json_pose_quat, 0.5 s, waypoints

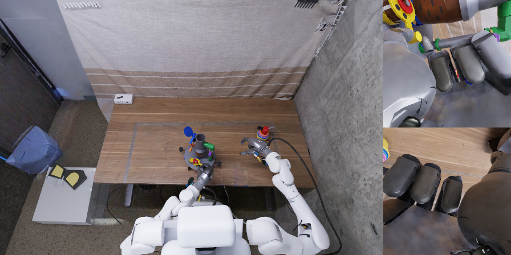R 491 -256 210, 8 45 -89, -96 28 6, 60, tips -56 -130 234, -56 -199 235, -22 -142 136, 2 -144 130, 17 -149 127. L 425 -12 123, 86 36 -36, 47 -83 30, 12, tips -68 159 211, -67 180 214, -40 150 120, -16 154 117, 1 158 112. Camera -108 40 1402, 54 1 -84, -1 -100 -2
{"right": {"position": [0.491, -0.256, 0.210], "rotation": [0.171, -0.576, 0.783, 0.161], "gripper": 0.060, "thumb": [-0.056, -0.130, 0.234], "index": [-0.056, -0.199, 0.235], "middle": [-0.022, -0.142, 0.136], "ring": [0.002, -0.144, 0.130], "little": [0.017, -0.149, 0.127]}, "left": {"position": [0.425, -0.012, 0.123], "rotation": [0.020, -0.773, -0.289, -0.565], "gripper": 0.012, "thumb": [-0.068, 0.159, 0.211], "index": [-0.067, 0.180, 0.214], "middle": [-0.040, 0.150, 0.120], "ring": [-0.016, 0.154, 0.117], "little": [0.001, 0.158, 0.112]}}

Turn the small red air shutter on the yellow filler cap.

{"right": {"position": [0.491, -0.256, 0.209], "gripper": 0.062}, "left": {"position": [0.424, -0.012, 0.119], "rotation": [0.027, -0.771, -0.285, -0.569], "gripper": 0.028, "thumb": [-0.072, 0.152, 0.214], "index": [-0.069, 0.183, 0.215]}}
